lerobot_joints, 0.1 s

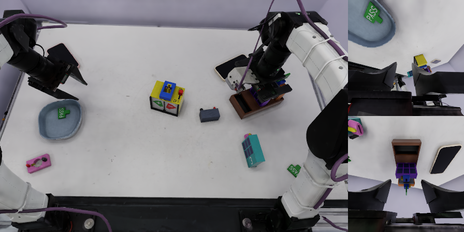R joints 6 115 104 -79 1 -108, 398 -297 121, 1 -1 -100, 91 41 0, 95. L joints 7 103 88 -66 14 -58, 354 277 136, 17 -22 -96, 87 -42 25, 49. Camera -2 8 698, 44 -3 -90, 0 -100 3
{"right_j1.pos": 6.2, "right_j2.pos": 115.2, "right_j3.pos": 103.8, "right_j4.pos": -78.8, "right_j5.pos": 1.1, "right_j6.pos": -107.6, "right_grip.pos": 100, "left_j1.pos": 7.0, "left_j2.pos": 103.4, "left_j3.pos": 87.9, "left_j4.pos": -66.4, "left_j5.pos": 14.4, "left_j6.pos": -57.9, "left_grip.pos": 51}

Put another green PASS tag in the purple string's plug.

{"right_j1.pos": 6.3, "right_j2.pos": 115.0, "right_j3.pos": 103.8, "right_j4.pos": -78.7, "right_j5.pos": 1.2, "right_j6.pos": -107.5, "right_grip.pos": 100, "left_j1.pos": 13.2, "left_j2.pos": 104.7, "left_j3.pos": 83.8, "left_j4.pos": -66.1, "left_j5.pos": 4.8, "left_j6.pos": -77.8, "left_grip.pos": 51}
